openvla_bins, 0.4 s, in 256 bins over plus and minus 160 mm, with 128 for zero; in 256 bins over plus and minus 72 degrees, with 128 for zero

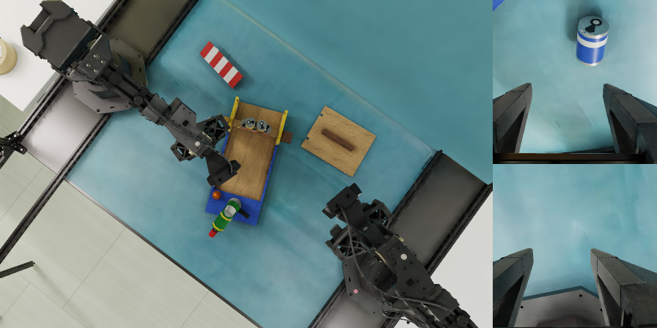R 238 139 894, -14 -10 99, 76 -65 4, 40. L -122 -80 996, -10 -17 98, -83 56 1, 48. Camera 1068, 0 -6 -100

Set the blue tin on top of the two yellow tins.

128 128 128 128 128 128 165 126 129 136 138 119 132 200
